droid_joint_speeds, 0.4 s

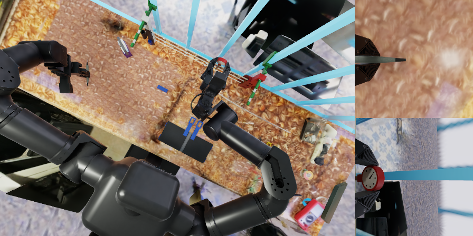R joints 68 -152 -55 -117 -118 -24 -66, 590 -16 238, 90 8 -43, 8 -100 -1, 44. L joints 20 126 -37 -95 -33 -35 -1, 223 584 16, 0 0 -100, -53 85 0, 11. Camera 295 32 996, -1 -1 -100, 52 -86 0

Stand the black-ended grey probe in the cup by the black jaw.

[0.01, -0.01, 0.01, 0.00, 0.02, -0.02, -0.01, 1.00, 0.00, 0.00, 0.00, 0.00, 0.00, 0.00, 0.00, 1.00]
